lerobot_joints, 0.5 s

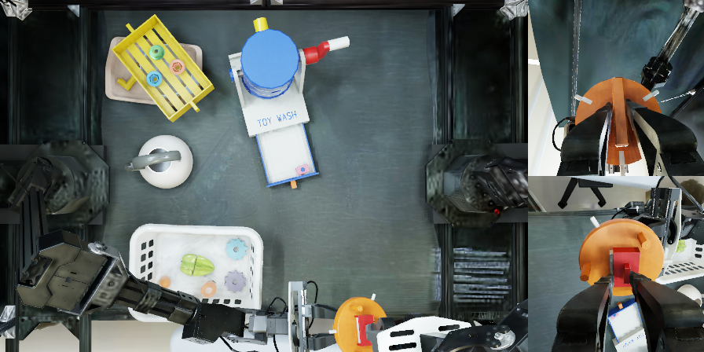R joints 35 -13 2 1 74 -53, -222 -162 314, -27 33 -90, 6 94 33, 14. L joints -33 39 -5 136 62 21, -239 -139 256, 11 -95 29, 97 3 -26, 12. Camera 8 16 870, 1 -1 -100, 0 -100 1
{"right_j1.pos": 34.8, "right_j2.pos": -13.2, "right_j3.pos": 2.2, "right_j4.pos": 1.3, "right_j5.pos": 74.3, "right_j6.pos": -53.1, "right_grip.pos": 24, "left_j1.pos": -32.6, "left_j2.pos": 38.5, "left_j3.pos": -5.1, "left_j4.pos": 135.9, "left_j5.pos": 61.9, "left_j6.pos": 21.4, "left_grip.pos": 20}

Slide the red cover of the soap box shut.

{"right_j1.pos": 35.5, "right_j2.pos": -13.2, "right_j3.pos": 2.8, "right_j4.pos": 1.2, "right_j5.pos": 74.3, "right_j6.pos": -52.8, "right_grip.pos": 22, "left_j1.pos": -32.8, "left_j2.pos": 38.3, "left_j3.pos": -5.1, "left_j4.pos": 135.7, "left_j5.pos": 61.7, "left_j6.pos": 21.5, "left_grip.pos": 0}
